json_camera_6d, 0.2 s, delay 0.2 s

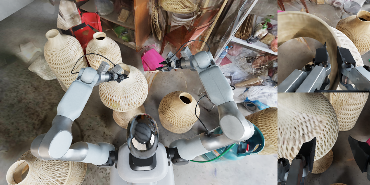R 134 -179 939, -67 -4 74, 51 -75 43, 49. L -76 -110 951, 63 -8 78, 59 70 -40, 12. Camera 1651, -1 -49 -87
{"right": {"position": [0.134, -0.179, 0.939], "rotation": [-0.535, -0.665, -0.521, 0.512, -0.746, 0.425], "gripper": 0.049}, "left": {"position": [-0.076, -0.110, 0.951], "rotation": [0.513, -0.706, -0.488, 0.587, 0.704, -0.400], "gripper": 0.012}}

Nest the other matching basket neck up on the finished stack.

{"right": {"position": [0.200, -0.161, 0.939], "rotation": [-0.505, -0.699, -0.506, 0.580, -0.709, 0.400], "gripper": 0.051}, "left": {"position": [-0.183, -0.128, 0.933], "rotation": [0.391, -0.820, -0.419, 0.786, 0.534, -0.311], "gripper": 0.000}}
